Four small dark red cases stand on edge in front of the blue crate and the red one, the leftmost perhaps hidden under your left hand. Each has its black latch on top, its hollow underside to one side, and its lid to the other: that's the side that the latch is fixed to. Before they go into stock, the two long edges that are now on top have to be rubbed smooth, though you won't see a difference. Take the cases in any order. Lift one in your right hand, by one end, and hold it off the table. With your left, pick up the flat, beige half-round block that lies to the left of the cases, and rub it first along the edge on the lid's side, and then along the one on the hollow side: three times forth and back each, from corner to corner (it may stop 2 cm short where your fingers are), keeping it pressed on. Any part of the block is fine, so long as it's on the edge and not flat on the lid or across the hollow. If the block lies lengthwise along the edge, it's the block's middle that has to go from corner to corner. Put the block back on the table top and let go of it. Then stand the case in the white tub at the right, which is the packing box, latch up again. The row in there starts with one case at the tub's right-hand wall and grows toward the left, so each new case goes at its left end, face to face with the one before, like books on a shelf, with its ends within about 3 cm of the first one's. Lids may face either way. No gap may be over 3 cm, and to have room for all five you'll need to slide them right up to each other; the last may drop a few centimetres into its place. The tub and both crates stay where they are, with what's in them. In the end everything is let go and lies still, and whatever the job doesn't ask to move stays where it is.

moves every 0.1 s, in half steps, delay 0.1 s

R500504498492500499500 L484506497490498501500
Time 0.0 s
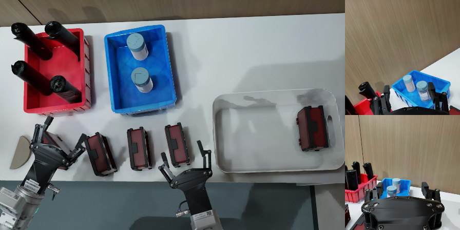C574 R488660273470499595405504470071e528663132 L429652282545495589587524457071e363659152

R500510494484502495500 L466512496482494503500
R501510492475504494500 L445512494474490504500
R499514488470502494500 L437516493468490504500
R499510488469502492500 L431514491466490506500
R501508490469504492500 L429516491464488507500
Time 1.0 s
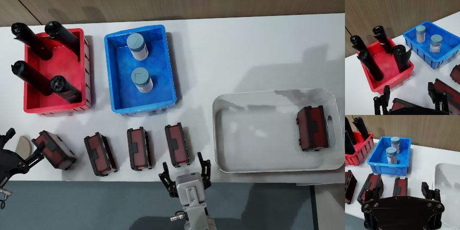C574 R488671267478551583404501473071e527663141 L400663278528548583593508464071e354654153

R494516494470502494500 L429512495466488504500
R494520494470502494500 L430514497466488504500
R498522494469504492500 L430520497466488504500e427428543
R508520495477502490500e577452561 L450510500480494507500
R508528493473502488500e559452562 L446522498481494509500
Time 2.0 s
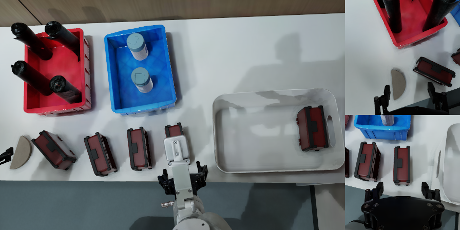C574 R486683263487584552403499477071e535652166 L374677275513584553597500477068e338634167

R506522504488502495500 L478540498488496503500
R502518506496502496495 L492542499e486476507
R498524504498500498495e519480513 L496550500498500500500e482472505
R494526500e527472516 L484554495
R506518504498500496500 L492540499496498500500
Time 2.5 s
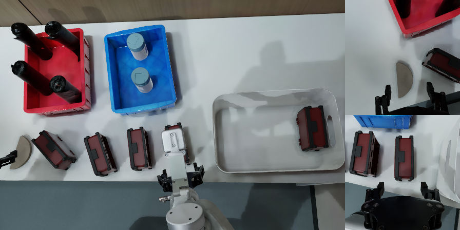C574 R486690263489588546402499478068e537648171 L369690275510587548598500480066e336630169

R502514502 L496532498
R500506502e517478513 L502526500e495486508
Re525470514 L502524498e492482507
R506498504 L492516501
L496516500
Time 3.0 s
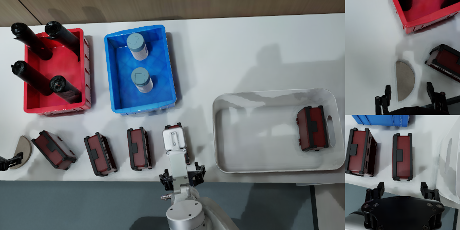C574 R486692264490589545402501478068e542642174 L369697275510588546598500480066e335629170

Re517476511 L498516500
Re521470515 L502516498
R506498502 L502518498e496490506
L502514498e494486506
L496502500
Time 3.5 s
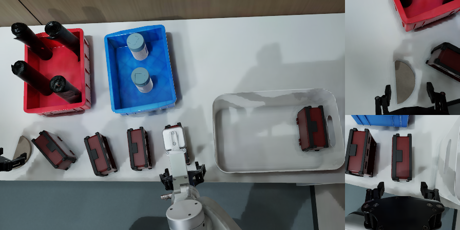C574 R486692264491589545402501478068e544639175 L369701274510588546598499480066e335628171

Re513480509
Re513482509
R502498502
hold
hold
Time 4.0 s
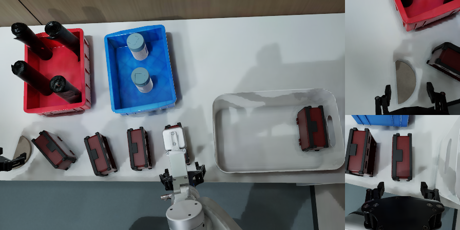C574 R486692264491589545402501478068e545638176 L369701275510588546598500480066e335627171

R497518508 L498512504500500500493
R495534518 L499522508500500500493
R496546522 L503532510500500500495
R496546522 L505536510
R497536516e491490517 L504534506
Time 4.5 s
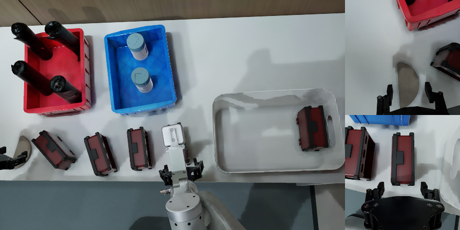C574 R485698267490589545402500478068e543638177 L368705276509588547598500481060e337628172

R497528512e495488516 L502528504
R503512510500500500460 L502516502
R502504504500502500460 L504506500
R502500502500502500460
R502500500500500500460
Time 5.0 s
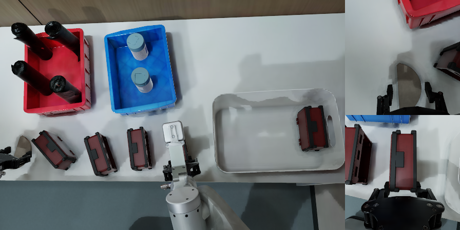C574 R485703270490589545402500478046e542637179 L368710277509588546598500481060e338630174

R500500502500500500460
R502500502500500500460
R502480502
R500458500
R500436504
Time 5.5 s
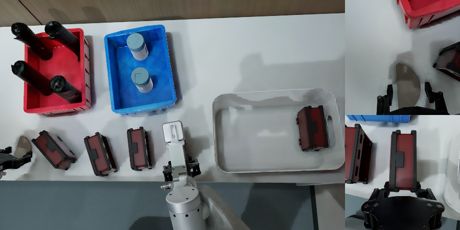C574 R485700269490589544402500478046e542636180 L368710277509588546598500481060e338630174

R500434504
R500442506
R500460504e511472513
R500468504e513470513 Le496490506
R504470504 Le496490506
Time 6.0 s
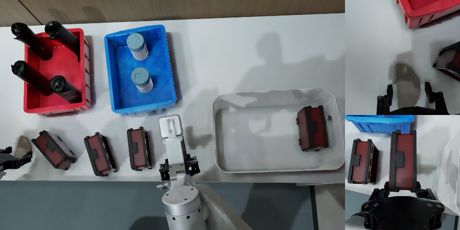C574 R484689269490589544402499478046e544633181 L369710277510588546598499480060e338630174

R500472502 L494496502
R500478502 L496498500
R502480504
R502482502e511472509
R502480502e513468511
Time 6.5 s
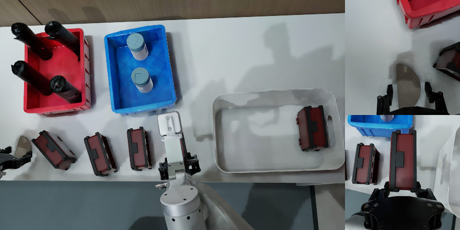C574 R484684269490589544402500478046e545630183 L368710277509588546598500480060e338629174

R502480504
R500486502
R500494500
hold
hold
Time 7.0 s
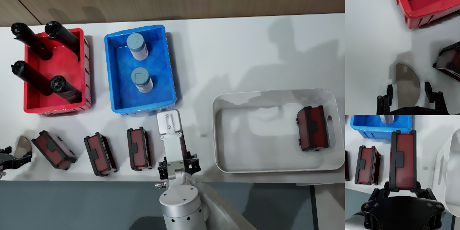C574 R485681270490589544402500478046e547626184 L368710277509588546598500480060e338628174

hold
L500508500
L500516502
L502520500
L504518500
Re504484506 L504512498498500500460
Re504484506 L504506498498500500460
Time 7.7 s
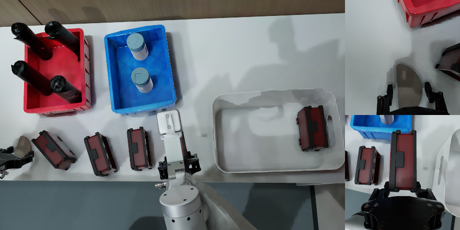C574 R484681269490589544402500478046e547625184 L368713277509588547598500481049e339629175

L504504498500500500460
L502502500500500500460
L502502500500500500460
L502502498500500500460
R490494501502494498490 L502474500
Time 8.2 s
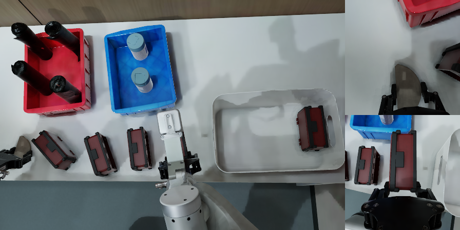C574 R485681270490589545402500478046e547624185 L368713277509588547598500481045e338629174

R482484503504486494490 L502448500502502500490
R474478504503480492490 L496424506516508501490
R470478504505478492490 L494418506526510500490
R476482506506482494490e499470516 L494436500522510500490
R474482504506480494490e499464518 L498438498522512502490
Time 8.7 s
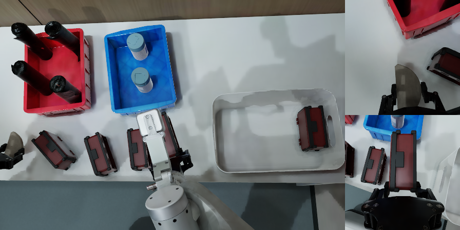C574 R478677270488588546407506463046e546621187 L369698277513582556597503475045e332624169

R475476508507476489490 L504428500528514502490
R478482504503482492490 L500446498522508500490
R474484502505480492490 L508456495522510500490
R470482506507474489490e493458521 L524448496530514502490
R460480505507470489490e490446525 L535448491532516502490
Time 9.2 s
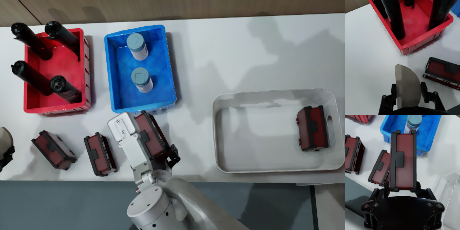C574 R473673271486587548416515448046e544616191 L372685278518568571594509467045e327620162

R467474510509470487490 L539456489532516502490
R466480506507470487490 L545466489532516502490
R464484507507470487490 L551472486532516502490
R464486507507472487490e480440522 L555476486532516500490
R466486506507472487490e480432522 L555476488532516500490
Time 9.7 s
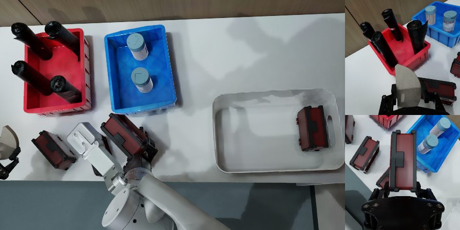C574 R462668272481585549435526428046e540606196 L384674276529544585588522458045e324619156

R469482512511470485490 L559478488532516500490
R469488508509470487490 L561476488532518500490
R468492506507472489490 L563478487532518500490
R473492508507476489490 L561478490532516500490e520540503
R480494507505484492490e477460510 L563488489524512500490e524542504
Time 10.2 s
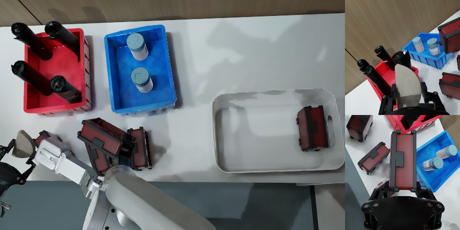C574 R452665274476584549462538416046e534593200 L401666273545514588580538453045e327625156

R488496505504490496490e482466505 L556496494516506499490
R496494506504494496490 L550496496512504499490
R498498504502494496490 L540498497510504499490
R496498502 L528496498508504499490
R500498504 L520500501
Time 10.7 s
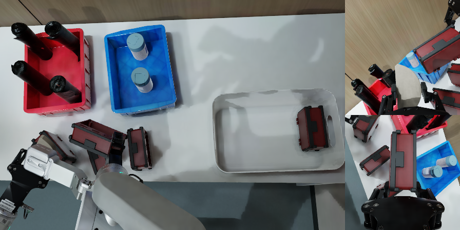C574 R450665274475584549468541414046e531588201 L412666272548505587578543454045e332632158

R502500504 L518500501
R504500504 L518500501
L516500501
L514498501
Re496486500 L514500501
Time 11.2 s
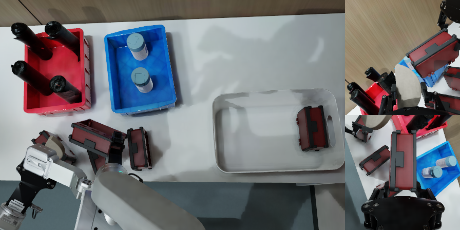C574 R450665274476584549469541414046e531588201 L416666272549504587578543454045e334634159

Re496484500 L514500501
L508498499
hold
hold
hold
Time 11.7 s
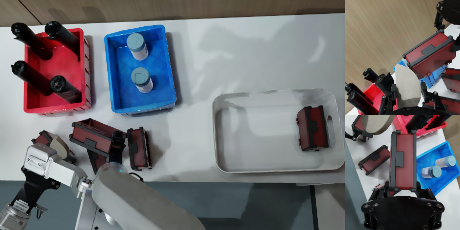C574 R450664274476584549469541414046e531586201 L418667272549504587578543454045e335635160

hold
hold
hold
hold
hold
L506504506502502500506
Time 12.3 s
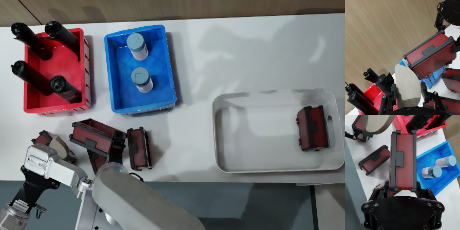C574 R450665274476584549469541414046e531586201 L418666272549504587578543455045e335635160

L513508509506502500500
L515510509
L511508507
L506504506
L504504504
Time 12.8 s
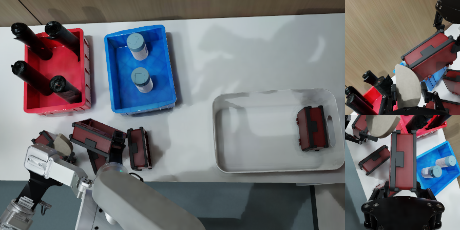C574 R450665274476584549469541414046e531586201 L420668273549502587578544455045e337637162

L516502497498500500500
L527502490496498502500
R496498496 L553500478
R494498496 L574496469496500500500
R494498496 L580496466
